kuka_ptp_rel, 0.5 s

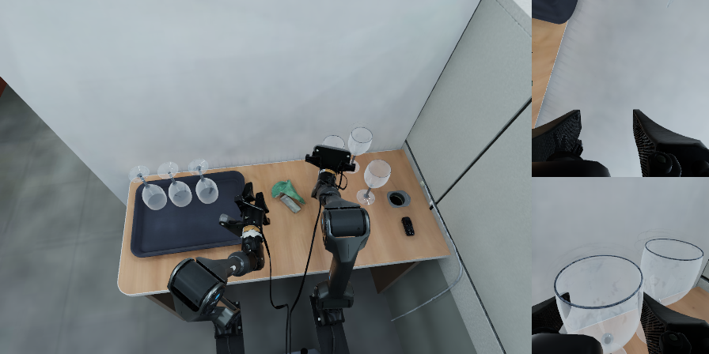R joints -7 103 -48 30 -36 -20, 474 -252 158, 89 -35 -28, -37 -93 0, 74. L joints -45 82 -16 -41 -63 -102, 322 33 195, 99 -12 -6, 11 49 86, 55. Camera -173 26 1047, 54 -4 -84, -11 -99 -3

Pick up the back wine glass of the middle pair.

R: PTP_REL {A1 0.05, A2 -10.15, A3 5.28, A4 -20.09, A5 -0.43, A6 31.20}
R: GRIP(63.3)
L: GRIP(55.8)
